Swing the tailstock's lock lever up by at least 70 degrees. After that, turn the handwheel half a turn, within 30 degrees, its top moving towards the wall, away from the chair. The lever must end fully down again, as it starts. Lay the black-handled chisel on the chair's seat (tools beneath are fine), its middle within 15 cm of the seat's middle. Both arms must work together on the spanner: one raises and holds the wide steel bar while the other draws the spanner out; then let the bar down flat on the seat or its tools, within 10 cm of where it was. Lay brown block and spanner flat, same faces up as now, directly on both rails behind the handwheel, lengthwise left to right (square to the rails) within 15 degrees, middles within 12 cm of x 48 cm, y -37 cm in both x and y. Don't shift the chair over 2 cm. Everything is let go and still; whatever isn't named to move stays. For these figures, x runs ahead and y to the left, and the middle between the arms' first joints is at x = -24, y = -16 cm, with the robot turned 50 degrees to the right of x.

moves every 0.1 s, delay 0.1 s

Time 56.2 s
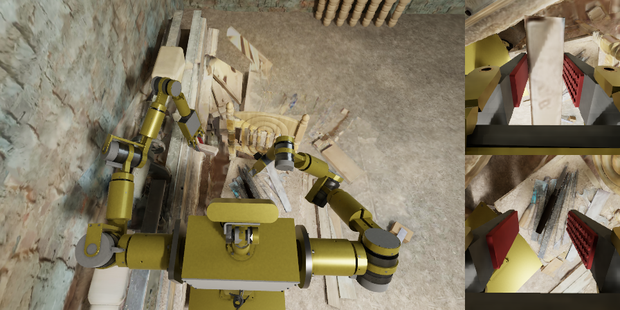C558 R533769398483597519578502563048e603734369 L455763430517598490535504594033e406708381

R540549511496511497500 L443511521500484503490
R538552512496511497500 L442512516500486503490
R537554512496511497500e518535477 L441512512501488503490
R536556512495511497500e513535475 L440513507500489502490
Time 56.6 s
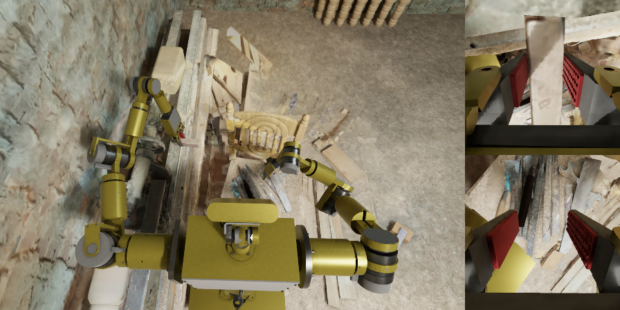C558 R549791403490598516587501549048e614745362 L431768438514599494514504599032e394710380

R533556510494511498500 L438514503500490502490
R535555512495511497500 L438514502500491502490
R535555513496511497500 L445521501500493501490
R534555512496510497500e509517482 L451527501500495501490
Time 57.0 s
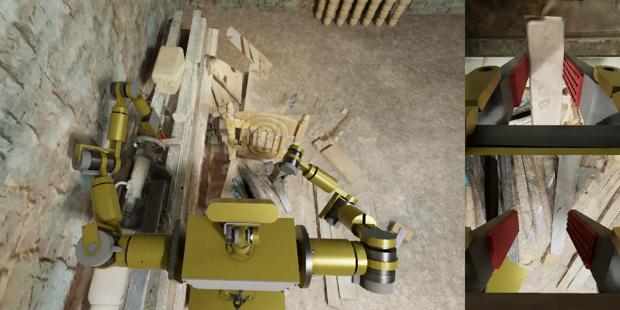C558 R562814408495599510594501535048e620755354 L407775440512599496502503600032e381714376

R524550512497507498515e502514486 L471527500500497501490
R513546512498504499515 L490523499
R506532509499502500517 L497518499
R503519506499501500509 L500513499
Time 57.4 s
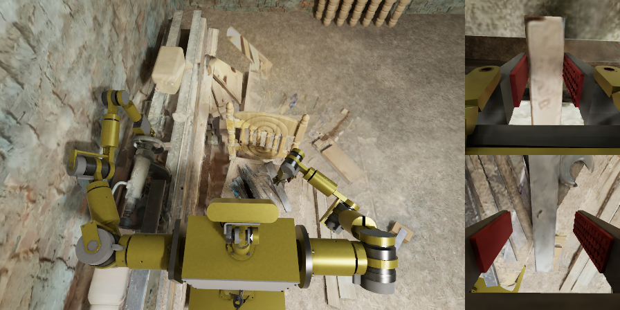C558 R570832413498600508596500528062e622759350 L399784440511599497499503600032e376718374

R501508503500500500505 L500506500
R500502500
hold
hold
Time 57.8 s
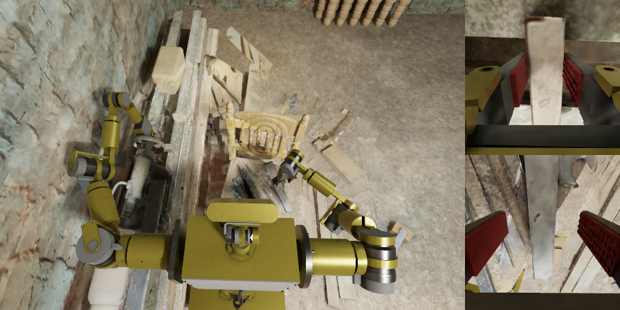C558 R571835414498600507596500528068e621760350 L399785440512599497499503600032e376720373

hold
L500501500500500500516
L500501500500500500516
L500501500500500500514
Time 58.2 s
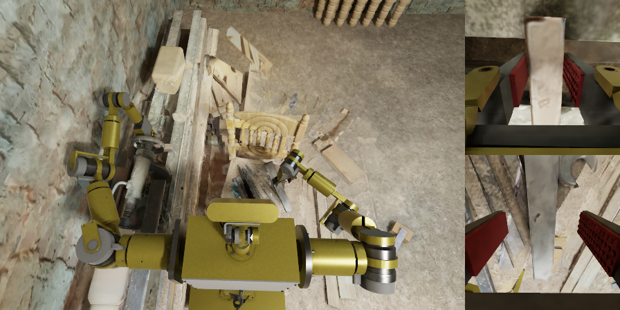C558 R571835414498600507596500528068e621760350 L399786440511599497499503600042e376720373

hold
hold
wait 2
L500492501
L501484502
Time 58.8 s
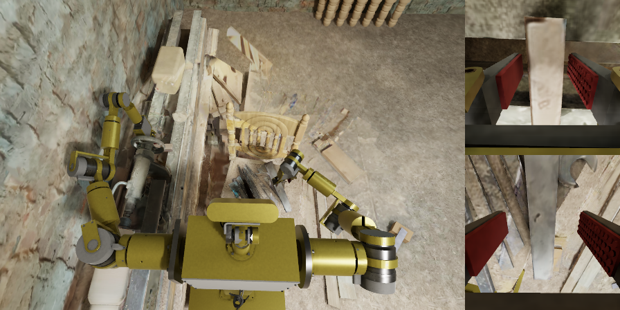C558 R571835414498600507596500528068e621760350 L398786440511599496498504600046e376718374

L509471503500501500500
L517461504500502499500
L536465504501504499500
L551475501502506498500
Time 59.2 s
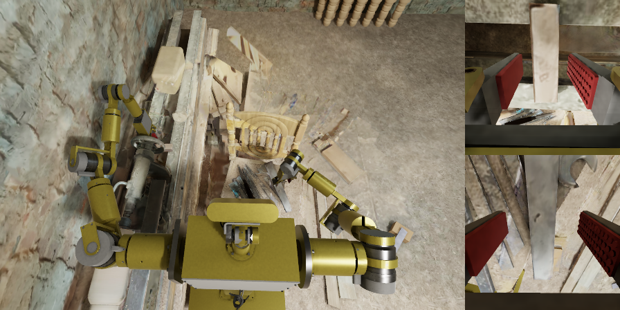C558 R571835414498600507596500528068e621760350 L406772441512599496501504600046e382712377

L557480499501507498500
L558481498501507498500
L559480496501508497500
L557481493500509497500
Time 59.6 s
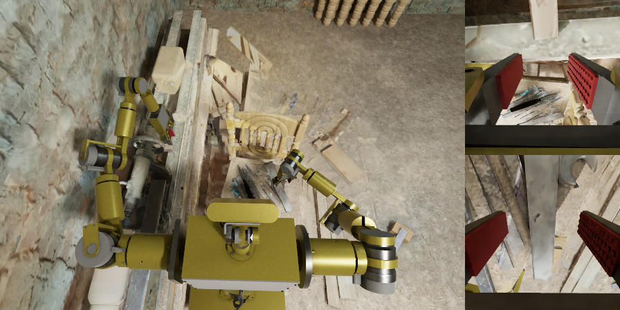C558 R571835414498600507596500528068e621760350 L430764440515599496512502599046e393708380

L555481488500510497505
L555481484500511497505
L552481479499511496509
L551481475499512496507
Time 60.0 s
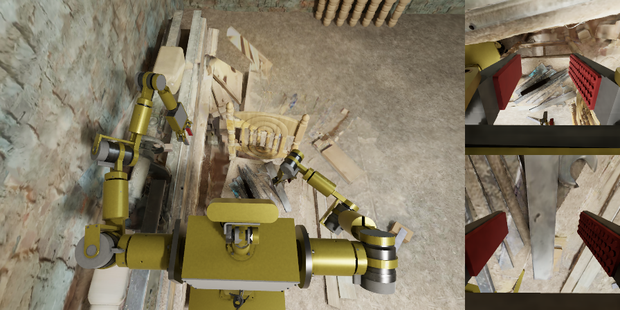C558 R571835414498600507596500528068e621760350 L450758434519598493525502597049e403705381

L549482471499514496510
L548481467498515495508
L546481466498515495512
L547481465498515495509e530497497
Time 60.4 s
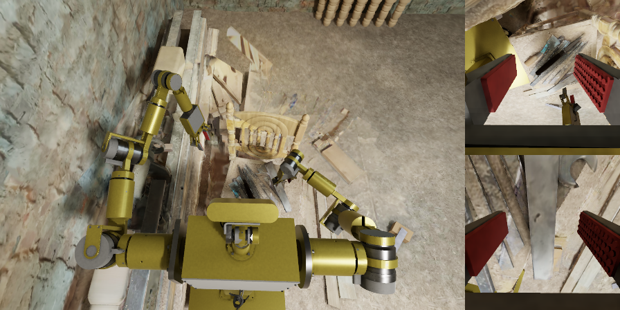C558 R571835414498600507596500528068e621760350 L473749419524596485547502588060e415702381

L541484469498513496510e528497496
L536486473498511496506
L523491482499508497506
L514494489500505498500
